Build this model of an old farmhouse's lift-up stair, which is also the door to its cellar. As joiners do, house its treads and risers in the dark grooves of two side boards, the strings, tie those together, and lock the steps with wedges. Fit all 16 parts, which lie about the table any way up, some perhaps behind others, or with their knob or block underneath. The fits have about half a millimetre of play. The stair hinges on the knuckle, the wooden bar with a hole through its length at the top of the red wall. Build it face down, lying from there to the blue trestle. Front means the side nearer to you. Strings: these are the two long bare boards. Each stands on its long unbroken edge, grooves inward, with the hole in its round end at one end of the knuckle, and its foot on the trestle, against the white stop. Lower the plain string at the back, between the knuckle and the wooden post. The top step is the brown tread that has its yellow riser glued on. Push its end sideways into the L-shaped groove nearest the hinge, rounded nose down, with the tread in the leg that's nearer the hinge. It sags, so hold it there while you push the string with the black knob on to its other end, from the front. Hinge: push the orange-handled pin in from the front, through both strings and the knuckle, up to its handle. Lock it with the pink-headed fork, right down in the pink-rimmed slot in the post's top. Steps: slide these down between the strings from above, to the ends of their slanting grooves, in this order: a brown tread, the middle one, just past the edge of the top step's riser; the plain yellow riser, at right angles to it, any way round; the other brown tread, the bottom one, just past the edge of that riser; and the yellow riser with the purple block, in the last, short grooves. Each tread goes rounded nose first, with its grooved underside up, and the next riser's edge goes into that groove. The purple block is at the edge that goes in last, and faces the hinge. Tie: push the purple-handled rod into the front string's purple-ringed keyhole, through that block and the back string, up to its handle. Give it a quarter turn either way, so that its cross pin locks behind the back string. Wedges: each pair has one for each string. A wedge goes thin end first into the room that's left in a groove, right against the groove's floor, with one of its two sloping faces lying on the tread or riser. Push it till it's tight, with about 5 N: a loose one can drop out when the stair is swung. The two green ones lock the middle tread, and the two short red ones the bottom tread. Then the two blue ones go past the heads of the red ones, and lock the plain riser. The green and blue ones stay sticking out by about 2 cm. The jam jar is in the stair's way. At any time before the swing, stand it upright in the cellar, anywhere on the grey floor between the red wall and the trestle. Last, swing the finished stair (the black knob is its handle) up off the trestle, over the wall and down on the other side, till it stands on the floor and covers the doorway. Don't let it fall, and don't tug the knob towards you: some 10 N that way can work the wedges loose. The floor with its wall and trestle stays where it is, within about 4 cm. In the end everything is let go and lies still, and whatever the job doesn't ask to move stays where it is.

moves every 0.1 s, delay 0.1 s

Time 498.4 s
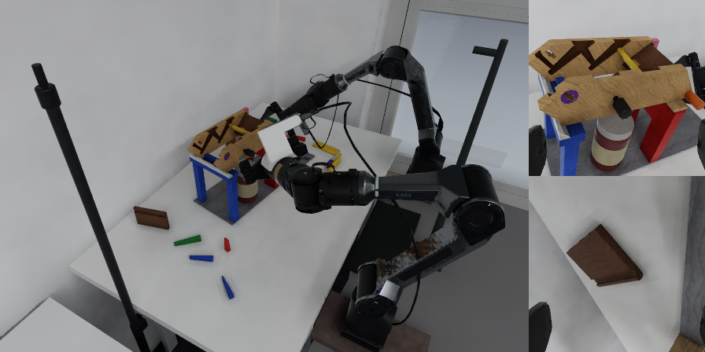C539 R502682528426567506549560437088 L501628418463528589587478543088

R494474503500502506500
R494474502500502506500
R494474503500502506500
R494474502500501507500
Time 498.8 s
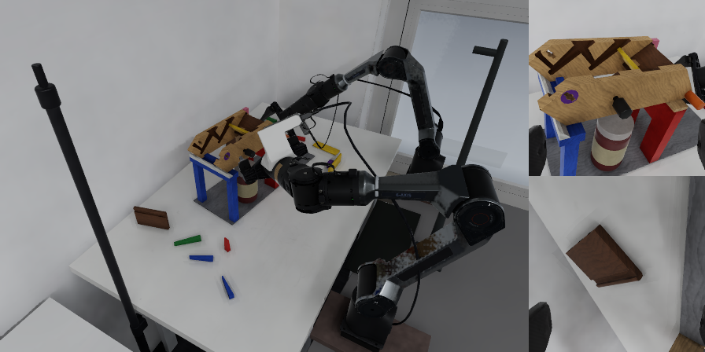C539 R502682528426567506549560436088 L501628418463528589587478543088

R494474502500501507500
R494474502500501507500
R495475502499502506500
R495475502499502506500
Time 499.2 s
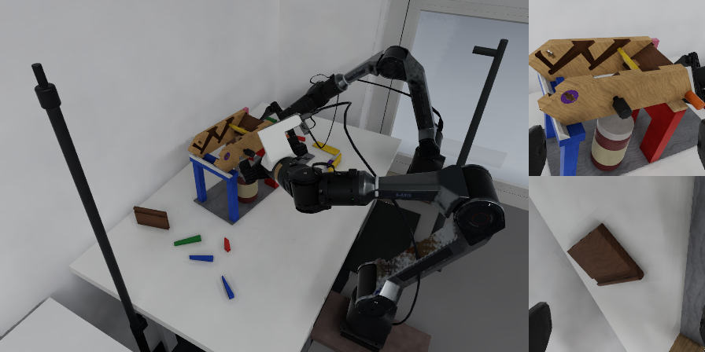C539 R502682528426567506549561437088 L501628418463528589587478543088

R495475502499502506500
R495475502500502506500
R495475502500502506500
R495475502500502506500
R495475501500501506500
R495475501500501506500
R495475501500501506500
R495475501500501506500
R495475501500501506500
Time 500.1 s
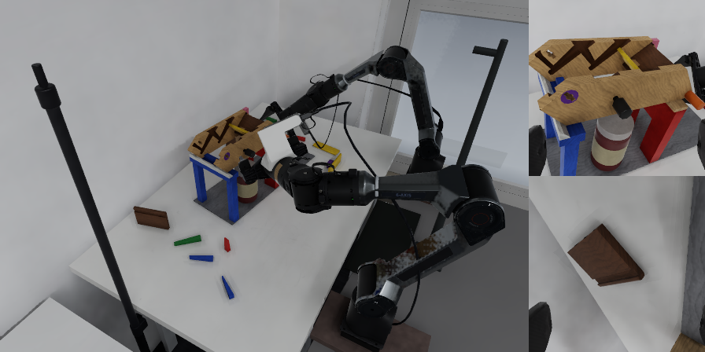C539 R502681529425566507548561437088 L501628418463528589587478543088

R496479502499501505500
R496486502499501504500
R497492501
R497494500
